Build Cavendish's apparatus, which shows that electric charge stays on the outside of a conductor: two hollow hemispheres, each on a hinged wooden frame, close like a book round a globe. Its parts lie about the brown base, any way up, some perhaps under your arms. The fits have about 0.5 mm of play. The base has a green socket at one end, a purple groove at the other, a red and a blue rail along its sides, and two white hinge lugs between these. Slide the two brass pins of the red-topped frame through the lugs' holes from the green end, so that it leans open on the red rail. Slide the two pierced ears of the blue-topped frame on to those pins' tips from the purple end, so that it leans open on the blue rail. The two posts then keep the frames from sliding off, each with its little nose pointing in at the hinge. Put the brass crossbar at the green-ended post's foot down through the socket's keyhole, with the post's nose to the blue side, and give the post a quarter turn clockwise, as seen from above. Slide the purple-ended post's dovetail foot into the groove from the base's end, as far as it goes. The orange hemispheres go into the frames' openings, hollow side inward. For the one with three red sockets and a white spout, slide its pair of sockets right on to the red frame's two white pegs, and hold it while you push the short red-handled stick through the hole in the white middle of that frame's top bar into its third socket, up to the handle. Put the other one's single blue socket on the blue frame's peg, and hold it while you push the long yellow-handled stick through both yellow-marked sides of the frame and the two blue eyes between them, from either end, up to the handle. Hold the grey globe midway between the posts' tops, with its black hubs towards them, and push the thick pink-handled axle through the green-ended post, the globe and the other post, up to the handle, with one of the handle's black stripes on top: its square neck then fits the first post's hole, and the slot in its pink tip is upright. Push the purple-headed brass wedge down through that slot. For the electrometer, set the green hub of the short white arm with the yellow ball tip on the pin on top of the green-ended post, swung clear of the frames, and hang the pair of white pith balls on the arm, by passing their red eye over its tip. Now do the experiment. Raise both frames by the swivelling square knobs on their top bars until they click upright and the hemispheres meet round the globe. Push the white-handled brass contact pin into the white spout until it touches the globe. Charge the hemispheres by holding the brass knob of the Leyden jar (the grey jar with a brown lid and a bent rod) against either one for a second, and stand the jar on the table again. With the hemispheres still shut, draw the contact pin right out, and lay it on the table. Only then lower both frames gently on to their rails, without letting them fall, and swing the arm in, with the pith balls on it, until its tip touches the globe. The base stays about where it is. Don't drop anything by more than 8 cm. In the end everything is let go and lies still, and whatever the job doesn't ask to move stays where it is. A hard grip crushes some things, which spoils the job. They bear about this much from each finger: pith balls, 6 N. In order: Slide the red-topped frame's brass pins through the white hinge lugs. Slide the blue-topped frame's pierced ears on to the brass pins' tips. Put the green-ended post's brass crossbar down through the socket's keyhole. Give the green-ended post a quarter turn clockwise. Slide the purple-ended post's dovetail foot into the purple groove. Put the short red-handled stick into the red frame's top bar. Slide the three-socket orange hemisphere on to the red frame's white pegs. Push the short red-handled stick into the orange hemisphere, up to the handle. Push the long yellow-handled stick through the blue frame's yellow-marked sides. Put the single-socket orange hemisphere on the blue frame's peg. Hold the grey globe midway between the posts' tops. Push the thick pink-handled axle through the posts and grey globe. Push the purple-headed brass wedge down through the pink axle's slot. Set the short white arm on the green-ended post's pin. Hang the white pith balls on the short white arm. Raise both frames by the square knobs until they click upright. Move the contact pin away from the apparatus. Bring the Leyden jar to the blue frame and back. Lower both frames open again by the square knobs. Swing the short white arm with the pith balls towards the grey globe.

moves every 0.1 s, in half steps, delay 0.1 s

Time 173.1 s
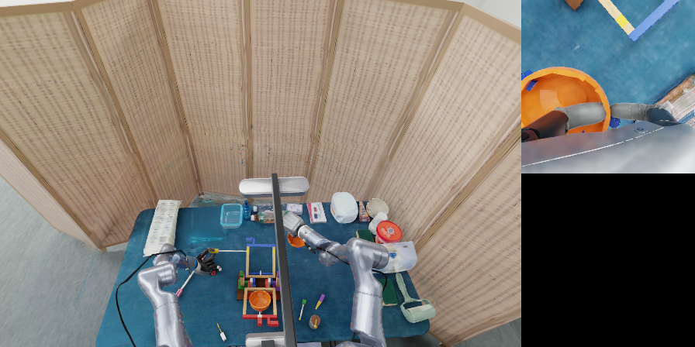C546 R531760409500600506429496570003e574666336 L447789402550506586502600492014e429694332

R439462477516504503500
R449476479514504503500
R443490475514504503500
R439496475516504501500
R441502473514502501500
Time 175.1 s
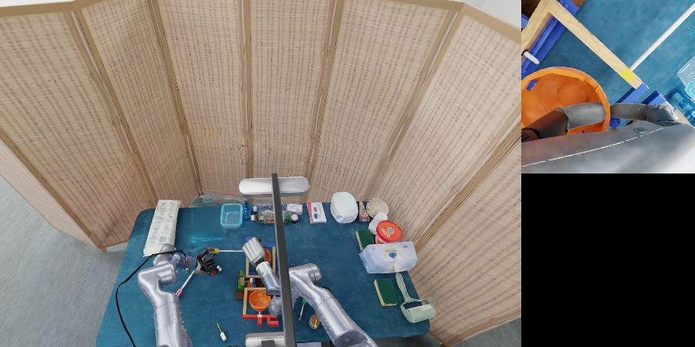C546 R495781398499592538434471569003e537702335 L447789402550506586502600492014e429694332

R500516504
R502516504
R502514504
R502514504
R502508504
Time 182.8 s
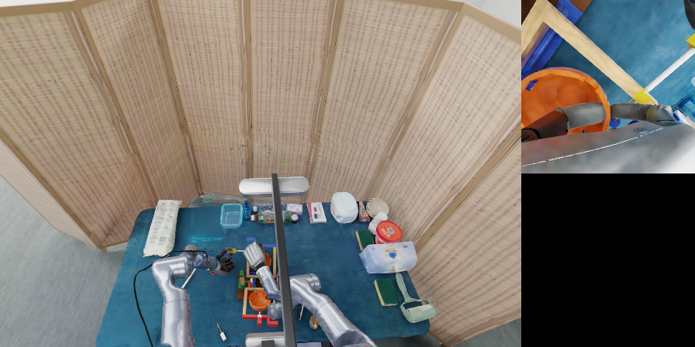C546 R495790398501592539434471569002e538712332 L467789403549506587500600493014e440687336

R494500500
R496498500
R496498500
R496498500
R496498500
R498496500
R498496500
R496498500
R496498500
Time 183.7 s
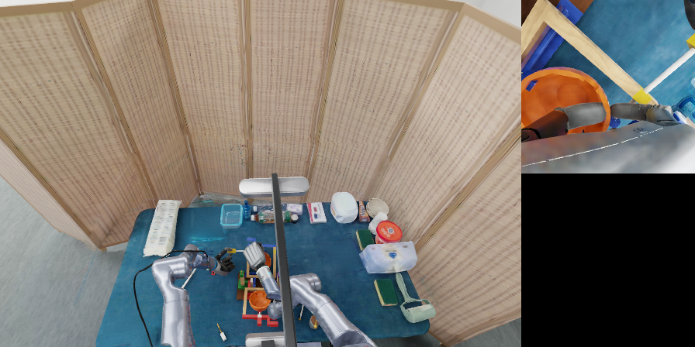C546 R495790398500592539434471569002e538712333 L467789403549506587500600493014e440688336

R496498500
R496498500
R496498500
R496498500
R496498500
R498496500
R498496500
R498496500
R498496502
R498496502
R496496502
R496496502
R498496502
R498496502
R496496502
R496496502 L502500500
R498494502 L504502500498502498490
R498494502 L506502500
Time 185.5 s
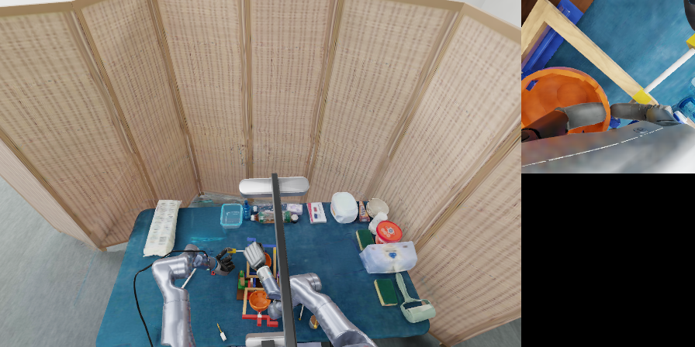C546 R496790398501592538434471570002e538712333 L468789403549506587501600493015e440688336

R496494502 L508502498496502498490
R494494502 L510500497
R494494502 L512500497
R494494502 L516500497
R494494502 L520500495
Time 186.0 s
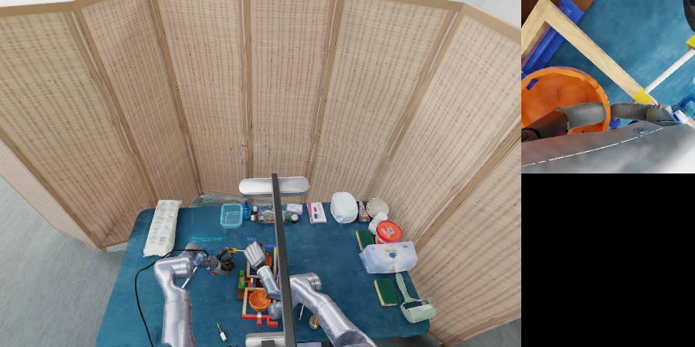C546 R496790398501592538434472570002e539712333 L468789404549507587501600492015e441688336

R500500500500500500500 L500500500500500500490
L500500500
hold
hold
hold
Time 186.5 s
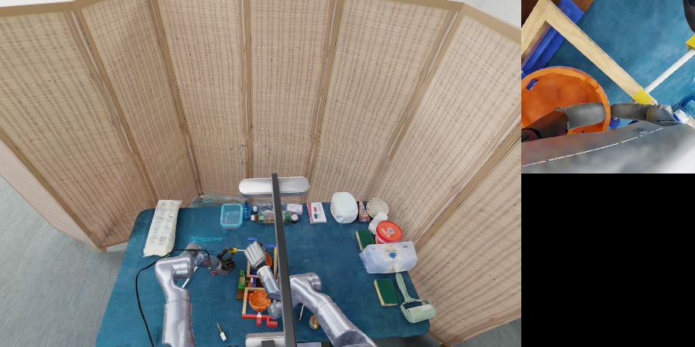C546 R496790398501592538435472570002e539712333 L468789404549507587500600492015e441688336

R498498500 L500500498
L498500496
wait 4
L502500498
L504500498
L506500498
L508500498
L506500500
L506500500
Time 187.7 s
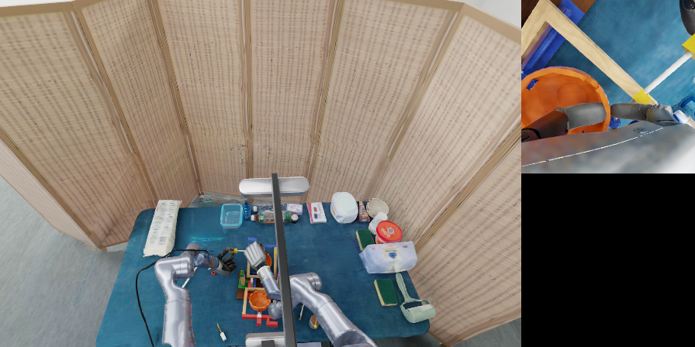C546 R496790398501592538434472570002e539712333 L469789403549507587501600492015e441688336

L506500500
L504500500
hold
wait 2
R500498502 L506500500
R500496502 L512500501
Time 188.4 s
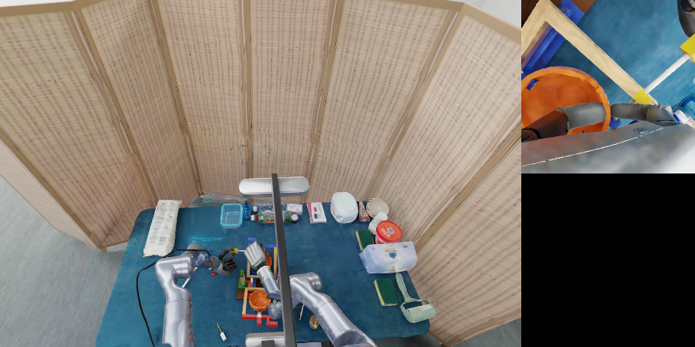C546 R496790398501592538434472570002e539712333 L470789403549507587501600492015e442688336

L514500501
L514500501
L508500500
L508500500
L510500501
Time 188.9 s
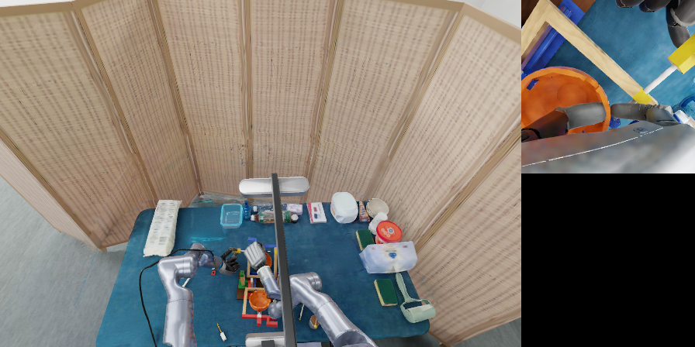C546 R496790398501593538434472570002e539711333 L474789403549507587501600492015e444687336

L512502501
L512502501
L510500501
L506500500
hold
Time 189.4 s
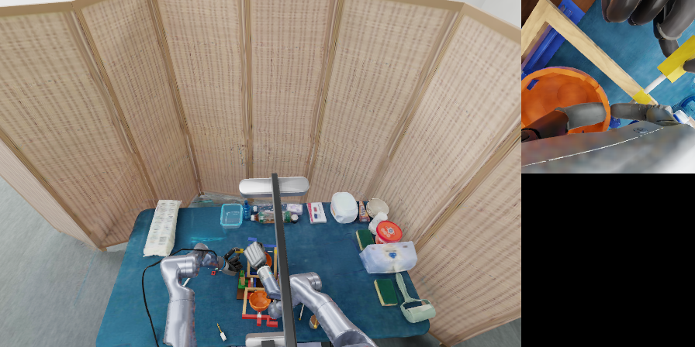C546 R496790398501593538434472570002e539711333 L477789403549507587501600492015e445687336

hold
L496502502
L496502502
L496502500
L496502500
L496500502
L496500502
L496502500
hold
L498500500
L500500500
L502500500
L504500500500500498490
L506500500
L508500498
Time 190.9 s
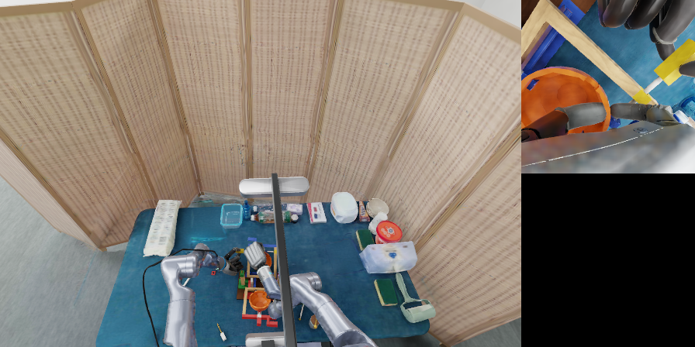C546 R496790398501593538434472570002e539711333 L477789403549507587501600492015e446687336

L508498498
L510498499
L512498499
L514498499
L518498499
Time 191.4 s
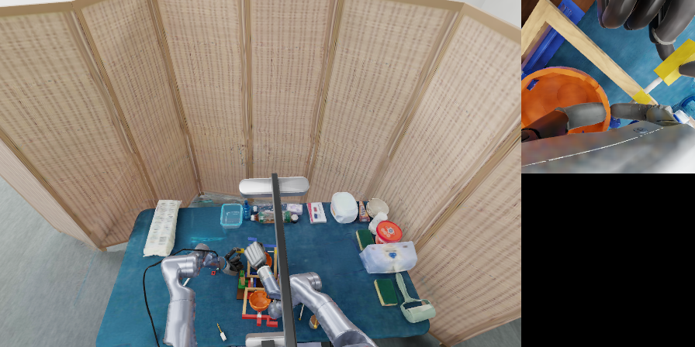C546 R497790398501593538435472570002e539711333 L478789403549507587501600492015e446687336

L500500500500500500490
L500500500
hold
hold
hold
R498500498
R498502498 L500498500
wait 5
R500504500 L500498498
hold
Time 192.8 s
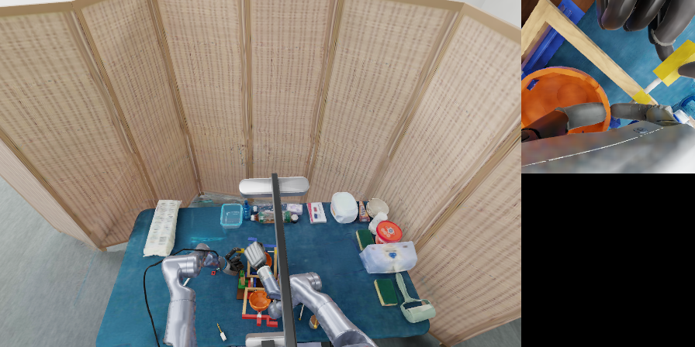C546 R496790398501592538434472570002e539712333 L477789403549507587501600492015e446687337

hold
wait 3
R500500500 L500500500
hold
hold
hold
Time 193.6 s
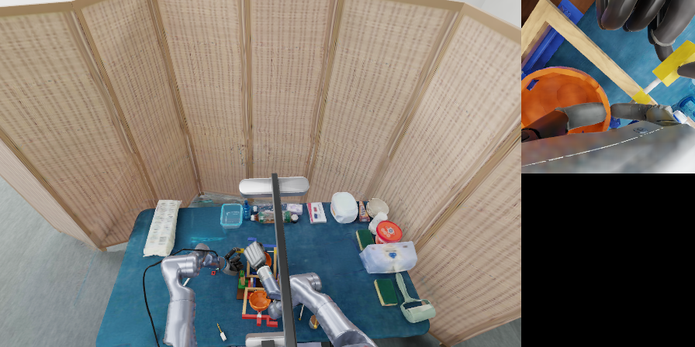C546 R496790398501592538434471570002e539712333 L477789403549507587501600492015e446687336

hold
R502502498
R500502498
L500500502
L502500502
L504500500
L504500500
L504500500
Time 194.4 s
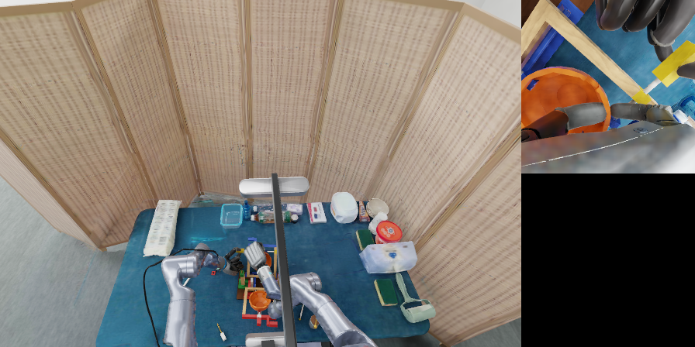C546 R496790398501592538434472570002e539712333 L478789403549507587501600492015e446687337

L506498500
L508498500
L508498500
Re510506503 L506498500
Re510506503 L506498500
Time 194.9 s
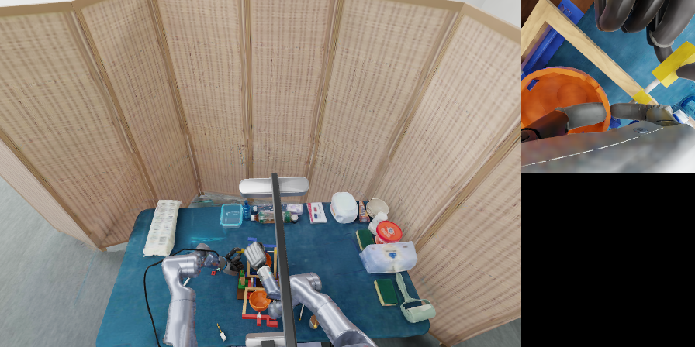C546 R496790398501592538434472570002e539712333 L478789403549507587501600492015e447687337

L506500500
L506500502
L500500500
R500500500
hold
hold
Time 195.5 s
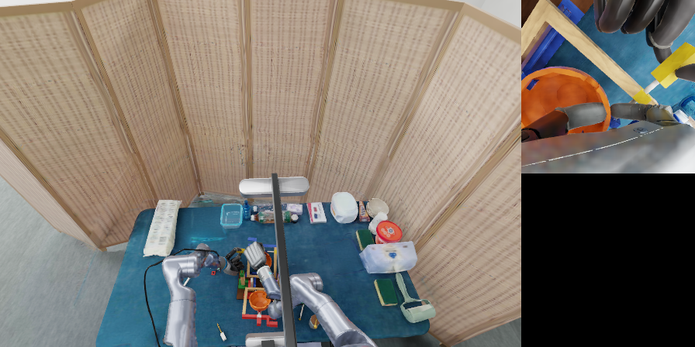C546 R496790398501592538434472570002e540712333 L478789403549507587501600492015e447687337

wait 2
L502498500
L504498500
L506500500
L508500500
L510498501
L512498501
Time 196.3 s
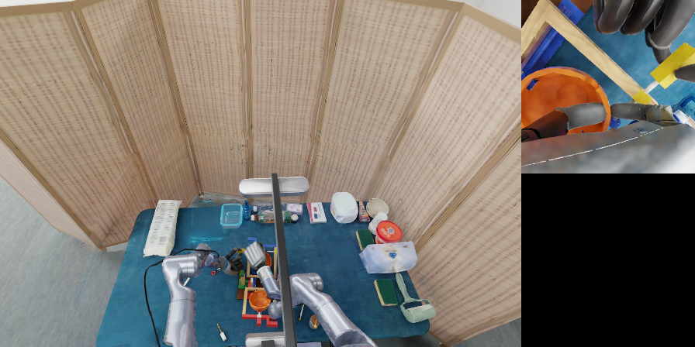C546 R496790398501592538434472570002e540712333 L478789403548507587501600492015e447687337

L514500499
L516500499
R500500500 L500500500
L500500500500500500490
hold
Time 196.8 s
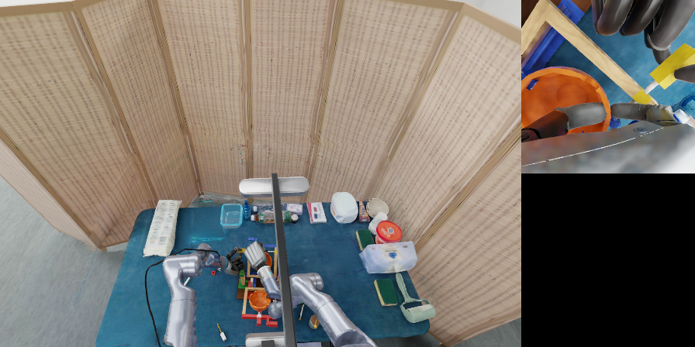C546 R497790398501592538435472570002e540712333 L479789403548507587501600492015e447687337

hold
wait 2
R502500500
R504500502 L500500500
hold
hold
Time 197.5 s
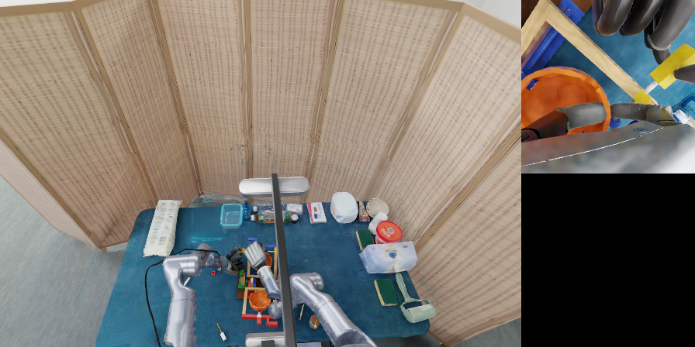C546 R497790398500593538434472570002e540712333 L479789403548507587501600492015e447687337

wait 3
L502498500
L504498498
L506498498
L508500498
L510500499
L512500499
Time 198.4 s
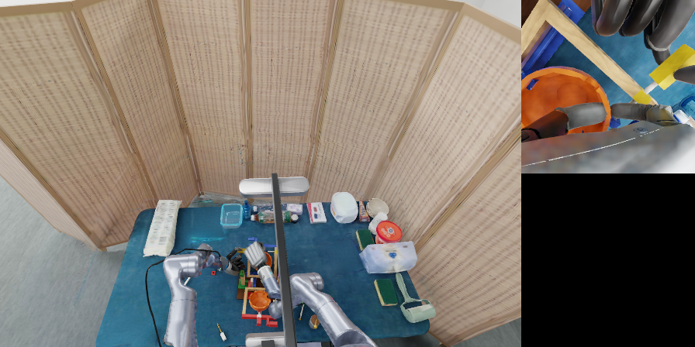C546 R497790398500592538434472570002e541712333 L479789403548507588500600492015e448686337

L516500499
L518498499
L520498497
L500500500500500500490
R496500498 L500500500
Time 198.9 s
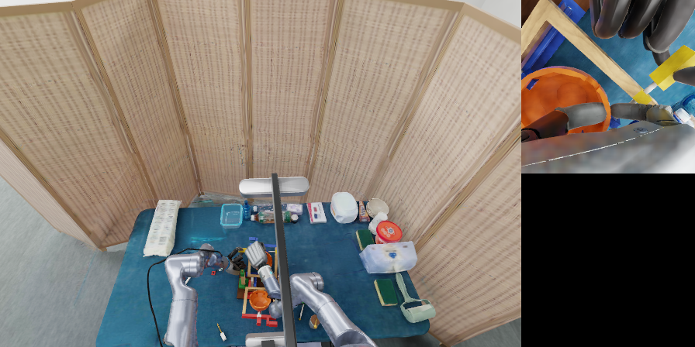C546 R497790398501592538435472570002e541712333 L480789404547507588499600492015e449686337

R496500498
R496500498
R496500498
R496500496
R496500496
R496500496
R496498496
R496498496
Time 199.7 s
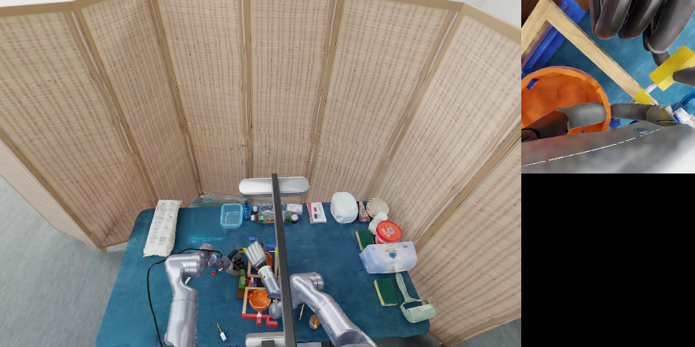C546 R497790398501592538434472570002e541712333 L480789403547507588500600492015e449686337

R496500496
R496500498
R496500498
R496500498
R496500498
R496500498
R496500498
R496500498
R496500498
R496500498
R496500498 L502500500
R496500498 L504500500
R496500498 L506500500
R496500498 L508500500
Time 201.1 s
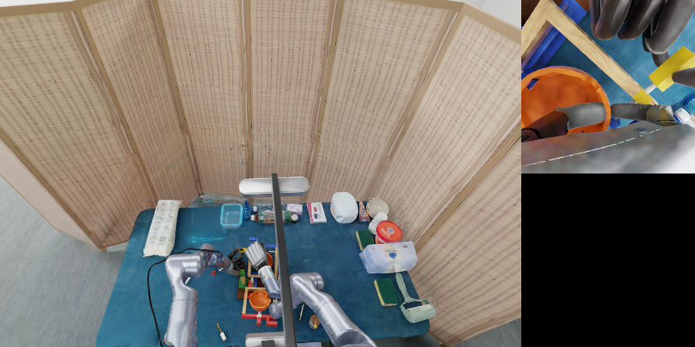C546 R498790398501592538435472570002e541712334 L481789404547507588499600492015e449686337

R500500500 L500500500
hold
hold
hold
hold
